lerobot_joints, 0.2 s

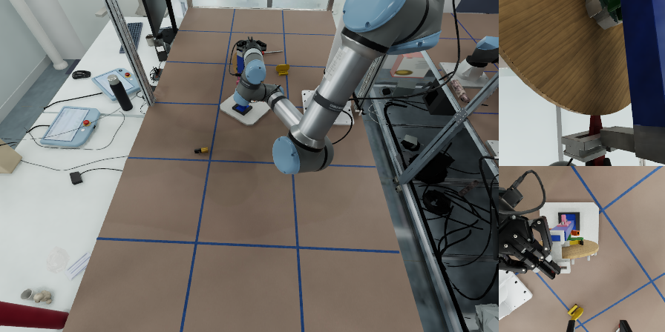R joints 54 -1 88 -160 121 -15, 486 -49 558, -12 -18 -98, 80 -60 1, 45. L joints -37 -124 -91 -186 -111 -199, 422 -8 383, 11 -98 -13, 99 11 6, 13. Camera 383 1114 1006, 2 -57 -82, -100 -4 0
{"right_j1.pos": 53.9, "right_j2.pos": -1.3, "right_j3.pos": 87.5, "right_j4.pos": -160.1, "right_j5.pos": 121.2, "right_j6.pos": -14.9, "right_grip.pos": 51, "left_j1.pos": -36.8, "left_j2.pos": -124.2, "left_j3.pos": -91.5, "left_j4.pos": -185.6, "left_j5.pos": -111.2, "left_j6.pos": -199.0, "left_grip.pos": 14}

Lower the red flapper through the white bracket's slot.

{"right_j1.pos": 53.9, "right_j2.pos": -1.3, "right_j3.pos": 87.5, "right_j4.pos": -160.1, "right_j5.pos": 121.2, "right_j6.pos": -14.9, "right_grip.pos": 51, "left_j1.pos": -36.8, "left_j2.pos": -124.2, "left_j3.pos": -91.5, "left_j4.pos": -185.6, "left_j5.pos": -111.2, "left_j6.pos": -199.0, "left_grip.pos": 30}
